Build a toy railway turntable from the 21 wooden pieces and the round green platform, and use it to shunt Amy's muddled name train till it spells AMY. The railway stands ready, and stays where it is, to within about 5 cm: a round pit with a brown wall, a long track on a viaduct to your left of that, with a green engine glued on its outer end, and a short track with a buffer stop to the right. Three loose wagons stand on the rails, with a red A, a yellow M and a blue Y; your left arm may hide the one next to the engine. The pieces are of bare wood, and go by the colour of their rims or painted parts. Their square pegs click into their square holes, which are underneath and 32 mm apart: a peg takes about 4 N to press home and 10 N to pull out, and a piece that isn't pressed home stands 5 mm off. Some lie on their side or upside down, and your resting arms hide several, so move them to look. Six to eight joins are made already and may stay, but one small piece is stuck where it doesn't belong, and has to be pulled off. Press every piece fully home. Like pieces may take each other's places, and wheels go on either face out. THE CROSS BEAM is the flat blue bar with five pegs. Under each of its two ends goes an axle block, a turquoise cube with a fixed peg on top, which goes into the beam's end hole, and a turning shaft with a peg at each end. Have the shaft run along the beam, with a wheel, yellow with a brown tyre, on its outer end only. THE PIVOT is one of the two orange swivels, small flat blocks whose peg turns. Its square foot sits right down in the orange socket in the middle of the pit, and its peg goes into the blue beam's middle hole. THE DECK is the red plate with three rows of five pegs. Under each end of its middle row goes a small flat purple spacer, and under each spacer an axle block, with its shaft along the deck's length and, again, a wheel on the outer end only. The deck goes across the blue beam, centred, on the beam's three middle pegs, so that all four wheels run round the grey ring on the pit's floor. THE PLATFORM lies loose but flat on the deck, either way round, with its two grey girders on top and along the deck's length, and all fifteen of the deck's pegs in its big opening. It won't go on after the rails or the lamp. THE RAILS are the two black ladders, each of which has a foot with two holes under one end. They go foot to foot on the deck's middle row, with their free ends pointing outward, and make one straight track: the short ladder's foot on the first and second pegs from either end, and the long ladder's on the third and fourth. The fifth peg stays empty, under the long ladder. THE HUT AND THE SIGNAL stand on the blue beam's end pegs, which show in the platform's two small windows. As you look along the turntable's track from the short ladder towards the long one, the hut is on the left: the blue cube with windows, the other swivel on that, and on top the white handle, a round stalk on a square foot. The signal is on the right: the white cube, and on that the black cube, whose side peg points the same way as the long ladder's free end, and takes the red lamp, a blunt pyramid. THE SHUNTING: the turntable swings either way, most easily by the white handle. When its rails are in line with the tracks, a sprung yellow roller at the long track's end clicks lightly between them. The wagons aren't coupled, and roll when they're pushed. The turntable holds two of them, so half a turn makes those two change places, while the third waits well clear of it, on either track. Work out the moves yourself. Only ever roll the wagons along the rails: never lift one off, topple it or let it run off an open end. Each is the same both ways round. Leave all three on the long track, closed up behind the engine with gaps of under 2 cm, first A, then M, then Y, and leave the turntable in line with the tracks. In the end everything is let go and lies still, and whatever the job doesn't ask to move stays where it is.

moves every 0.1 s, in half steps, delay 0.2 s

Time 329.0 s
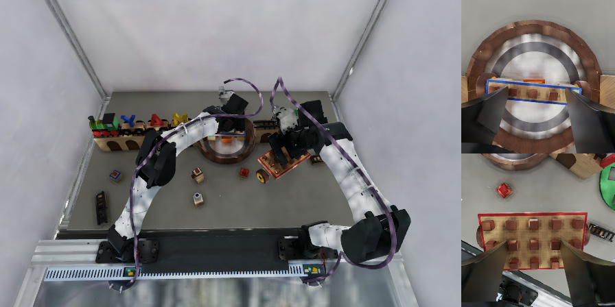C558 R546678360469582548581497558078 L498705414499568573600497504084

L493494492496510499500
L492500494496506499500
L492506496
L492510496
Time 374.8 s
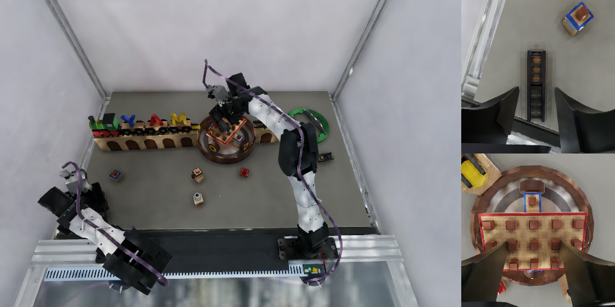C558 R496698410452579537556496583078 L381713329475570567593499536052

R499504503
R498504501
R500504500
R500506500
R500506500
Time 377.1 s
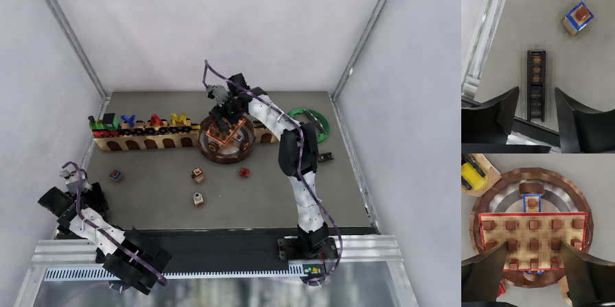C558 R495698411451579538556495583078 L381713329475570567593499536052

R496532480491500497490
R495526489493500498490
R494524495495500497490
R499524496495502497490
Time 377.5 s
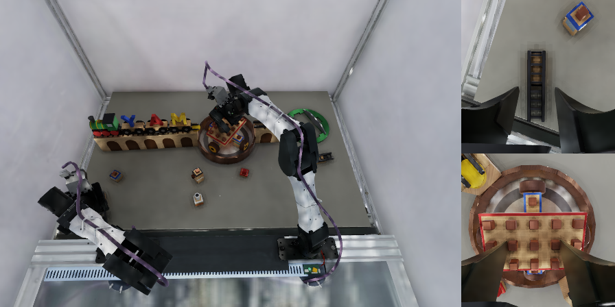C558 R496699410451579537556496583078 L381713329475570567593499536052

R504524499494502495490
R507526496494502495490
R512528492492502494490
R510540484489502493490
R509552476484502490490
R509556474482502489490
R513560473482502489490
R506538486489502493490
R497516497497500499490
R497516497
R497518497
R499518496
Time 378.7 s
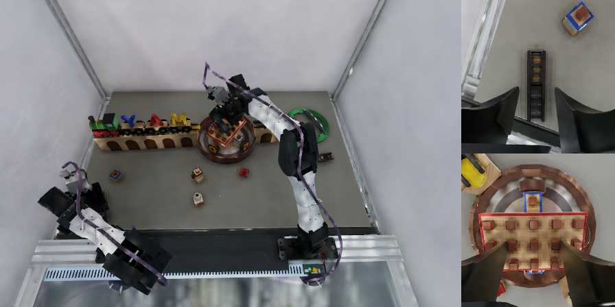C558 R496699410451579537556496583078 L381713329475570567593499536052

R498520494
R498520494
R500520494
R500520494
R500520494
R500520494
R500520494
R500518494
R498516494
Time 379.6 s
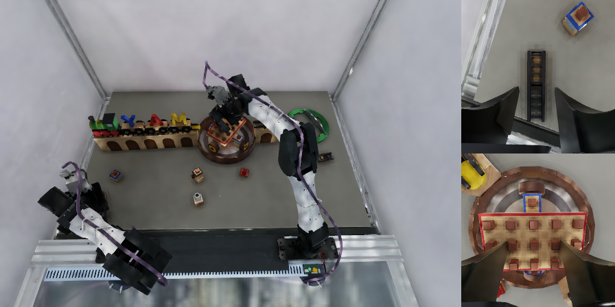C558 R496699410451579537556496583078 L381713329475570567593499536052

R499512496
R499512498
R499510498
R499510498
R500506500
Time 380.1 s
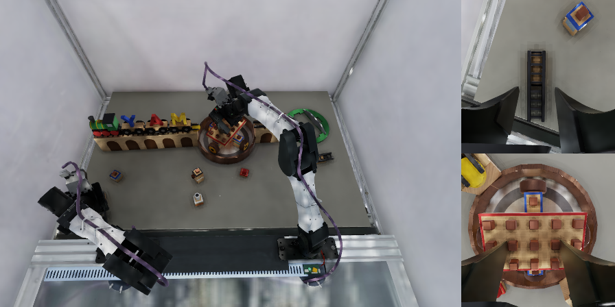C558 R495701410452580536556496583078 L381713329475570567593499536052

R501504497
hold
hold
hold
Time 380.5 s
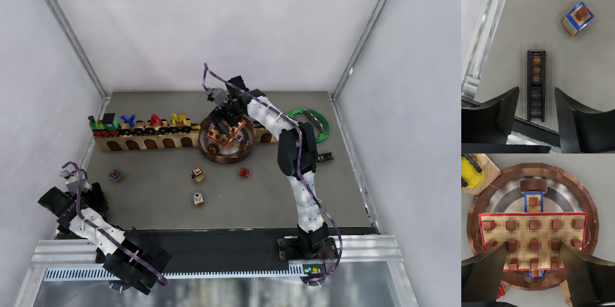C558 R495702410452580536556496583078 L381713329475570567593499536052

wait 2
R513542481487502492490
R527588464471502482490
R540618446461502475490
R554644425450504467490
R568670401439504458490
R583694382428504451490
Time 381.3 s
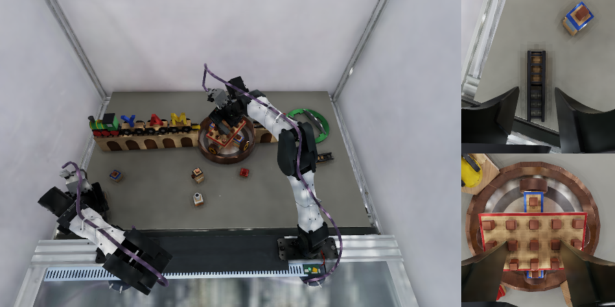C558 R495703410452580536556497583078 L381713329475570567593499536052

R583688382429504453490
R580682381429502455490
R553626421453502469490
R525572461474500483490
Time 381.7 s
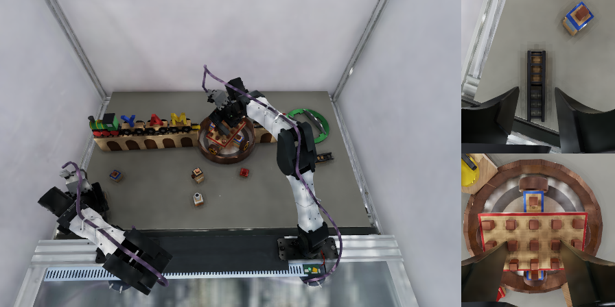C558 R495704410452580535556497583078 L381713329475570567593499536052

R511532482487498493490
R497492503501498502490
R499496503
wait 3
R500498500500500500514
R500498500500500500507
R501500497500500500507
hold
R505492494497500499500
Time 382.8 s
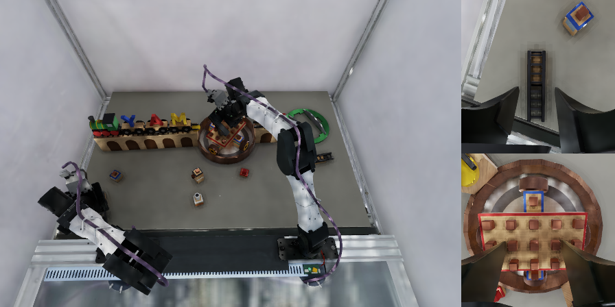C558 R495704410452581535556497583083 L381713329475570567593499536052

R506482492
R507474489
R509470489497500499500
R517452480496498499500
R526430475
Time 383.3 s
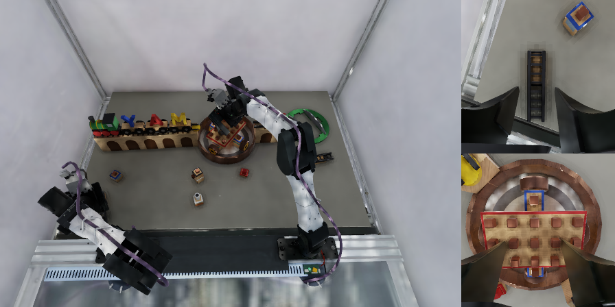C558 R496702409453581534556498583083 L381713329475570567593499536052

R539412492501500504500
R555398510505502509500
R591394551514510517494
R626398589520516523494
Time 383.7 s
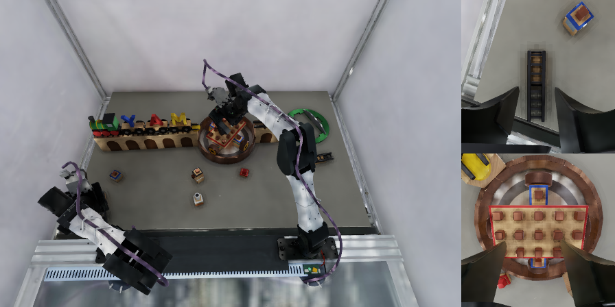C558 R497697407453582531556501583083 L381713329475570567593499536052

R656422604522522525480
R665438606524522524484
R657460596525518521474
R652472591529516520484
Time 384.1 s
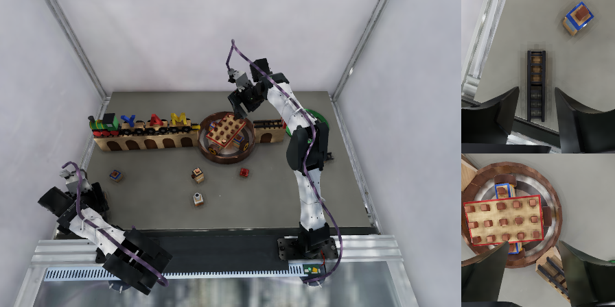C558 R519688422450575543567503574063 L381713329475570567593499536052

R654488584531514518475
R658506577530514516486
R661530561527514513481
R670542554526516511490
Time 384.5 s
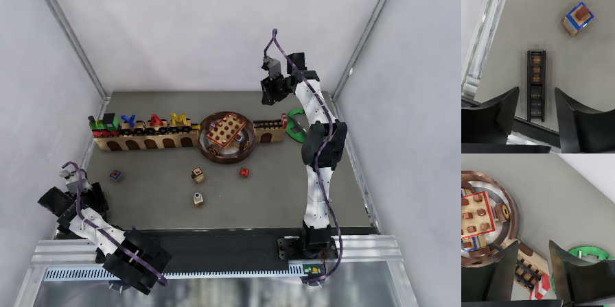C558 R544685435450565557576501565036 L381713329475570567593499536052

R670556541526516509492
R668560534527514506500
R663574519526512504500
R661582507524512503500
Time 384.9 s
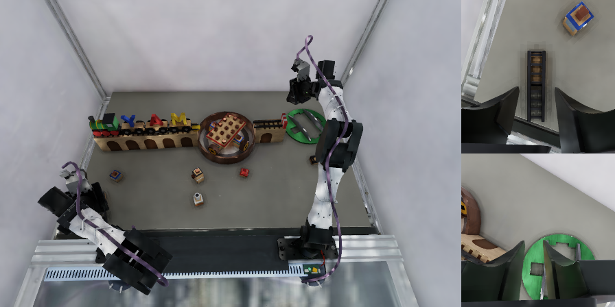C558 R571692441454557569584501555027 L381713329475570567593499536052

R635590490516512503500
R610592476508510504500
R561562481507504502500
R526534490506500500500
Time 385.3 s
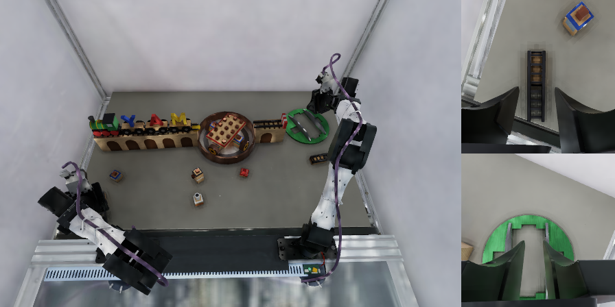C558 R595705439461552576589501546027 L381713329475570567593499536052

R502510499508496498500
R496504501508494498500
R497506497504496499500
R496510495
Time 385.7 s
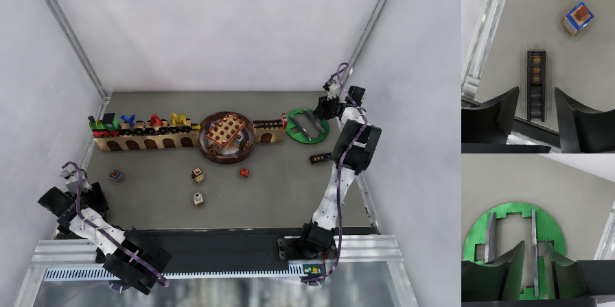C558 R599708439462551577590501544027 L381713329475570567593499536052

R496510495
R498508494
hold
R500496500
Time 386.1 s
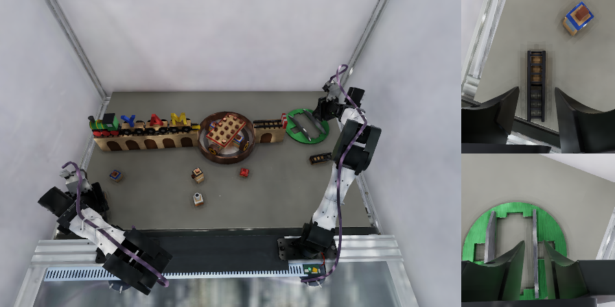C558 R598710438460550577589501545027 L381713329475570567593499536052

R502496499
R502496499
hold
R503512503503500497500
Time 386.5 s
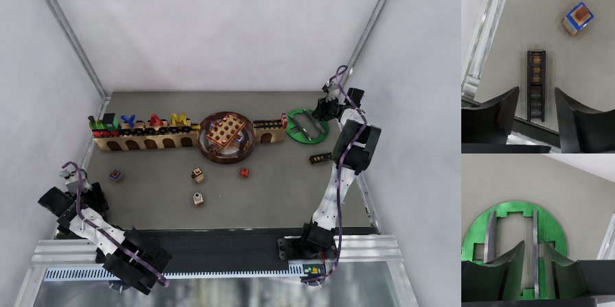C558 R598710438460550577589500546027 L381713329475570567593499536052

R506526506507498496500
R507536510508498493500
R507530510507498496500
R506534506503500497500
R504534501
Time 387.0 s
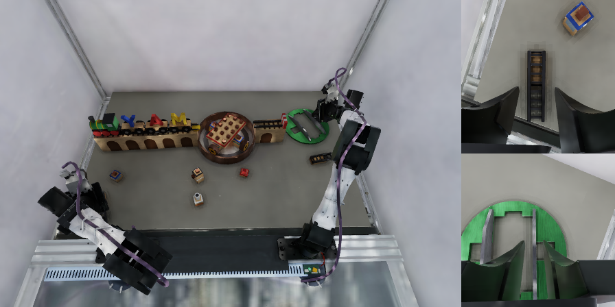C558 R599712439461548578588496547027 L381713329475570567593499536052

R504536499496502501500
R504536499
R502538499
R501538497
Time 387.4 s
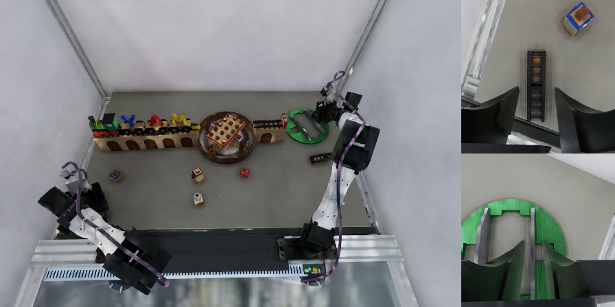C558 R599715439461548579588496547027 L381713329475570567593499536052

R501534496494502502500
R501530496492502502500
R501524497492502502493
R501522497494502502493
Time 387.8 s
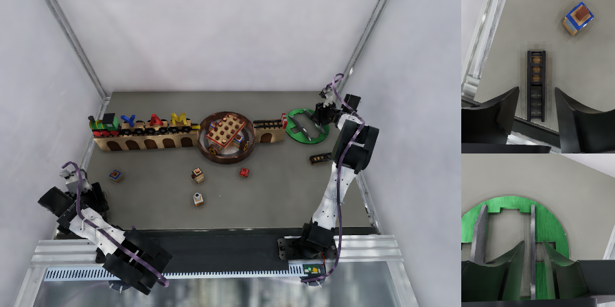C558 R599717439461548578588496547027 L381713329475570567593499536052

R501520497494502502495
R501520497494502502500
R501518497
R501512497
